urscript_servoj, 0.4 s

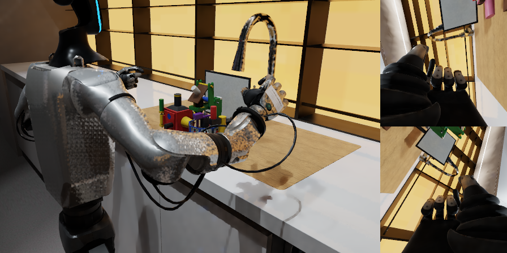R joints -9 -66 16 5 41 -31 -9, 349 -207 224, 42 90 9, -80 42 -42, 26, tips -6 -75 142, -5 -116 143, 3 -82 91, 19 -84 92, 32 -91 85. L joints 11 50 10 -18 -36 -9 16, 321 245 199, 62 -71 33, 71 69 15, 25, tips -3 83 138, -2 123 140, 6 89 85, 19 95 85, 32 100 78. Camera -221 -670 378, 60 73 -33, 77 -64 0
servoj([-0.1657, -1.1442, 0.2834, 0.0949, 0.7103, -0.5492, -0.1607]) # right
rq_move(174) # right
set_thumb([-0.006, -0.075, 0.142]) # right
set_index([-0.005, -0.116, 0.143]) # right
set_middle([0.003, -0.082, 0.091]) # right
set_ring([0.019, -0.084, 0.092]) # right
set_little([0.032, -0.091, 0.085]) # right
servoj([0.1887, 0.8696, 0.1716, -0.3099, -0.6276, -0.1608, 0.2797]) # left
rq_move(176) # left
set_thumb([-0.003, 0.083, 0.138]) # left
set_index([-0.002, 0.123, 0.140]) # left
set_middle([0.006, 0.089, 0.085]) # left
set_ring([0.019, 0.095, 0.085]) # left
set_little([0.032, 0.100, 0.078]) # left

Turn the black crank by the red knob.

servoj([0.0510, -1.1999, 0.1810, -0.1030, 0.7577, -0.5238, -0.3960]) # right
rq_move(158) # right
set_thumb([-0.006, -0.076, 0.142]) # right
set_index([-0.004, -0.115, 0.143]) # right
servoj([0.1829, 0.8488, 0.1749, -0.2914, -0.5809, -0.2165, 0.2861]) # left
rq_move(162) # left
set_index([-0.002, 0.122, 0.139]) # left
set_ring([0.019, 0.095, 0.084]) # left
